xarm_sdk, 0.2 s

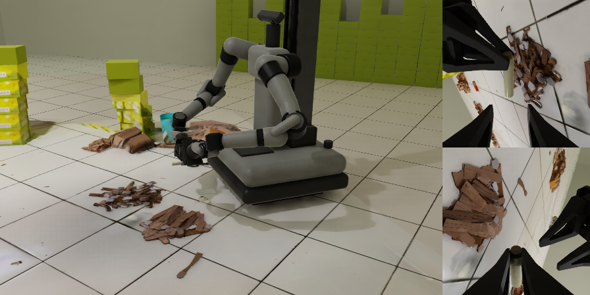R 382 30 190, 16 87 -46, -3 47 88, 11. L 406 83 218, 25 -76 -60, -3 62 -79, 33. Camera 848 1689 876, -33 -88 -34, -94 35 0
right.set_servo_cartesian([381.9, 30.4, 190.1, 117.7, 5.9, 172.5])
right.set_gripper_position(100)
left.set_servo_cartesian([405.6, 83.4, 218.1, -127.4, 7.5, -167.2])
left.set_gripper_position(312)

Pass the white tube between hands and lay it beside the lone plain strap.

right.set_gripper_position(15)
left.set_servo_cartesian([413.6, 72.0, 212.6, -127.3, 7.5, -167.1])
left.set_gripper_position(324)
